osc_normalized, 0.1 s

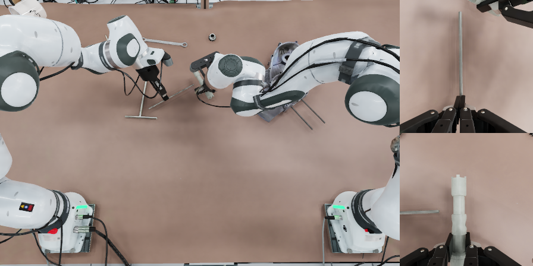R 494 7 49, 30 20 -93, 51 -86 -2, 21. L 449 178 57, -39 -37 -84, -72 -46 53, 4. Camera -59 15 1046, 33 2 -94, 0 -100 -2

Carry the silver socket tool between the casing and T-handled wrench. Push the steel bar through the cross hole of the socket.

[0.000, 0.000, 0.002, 0.000, 0.000, 0.000, 1.00, 0.000, 0.000, 0.000, 0.000, 0.000, 0.000, 0.99]
